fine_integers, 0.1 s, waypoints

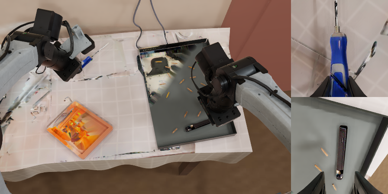R 271 -196 88, 4 -1 -100, -91 -41 -3, 34. L 430 183 43, 25 -29 -92, -74 -68 1, 19. Camera 4 -4 859, 38 -2 -93, -1 -100 2
27062,-19618,8784,-26291,16971,-638,3401,43017,18299,4349,26837,-11728,5275,1913

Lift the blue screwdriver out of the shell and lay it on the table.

26529,-19027,6664,-26166,17640,-153,3301,42836,18542,2643,26839,-11578,5454,0
